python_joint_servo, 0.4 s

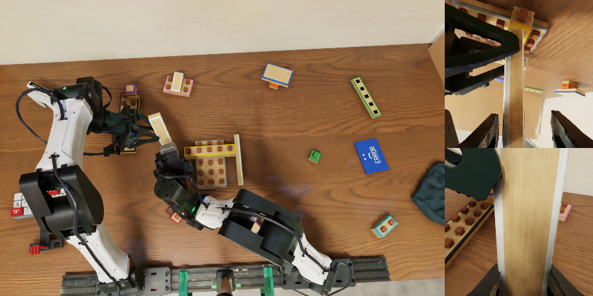R joints 61 125 62 47 45 10, 361 147 106, 95 25 -21, 26 -97 3, 31. L joints 7 117 100 -80 48 -97, 383 178 169, 1 -75 -67, 95 22 -23, 40. Camera 48 -5 911, 35 0 -94, -4 -100 -1
right.servo_j([1.071, 2.189, 1.086, 0.817, 0.789, 0.176])
right.gripper.move(0.031)
left.servo_j([0.122, 2.041, 1.741, -1.396, 0.842, -1.692])
left.gripper.move(0.040)

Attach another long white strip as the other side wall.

right.servo_j([1.072, 2.183, 1.088, 0.813, 0.790, 0.177])
right.gripper.move(0.000)
left.servo_j([0.095, 1.986, 1.669, -1.324, 0.843, -1.753])
left.gripper.move(0.039)
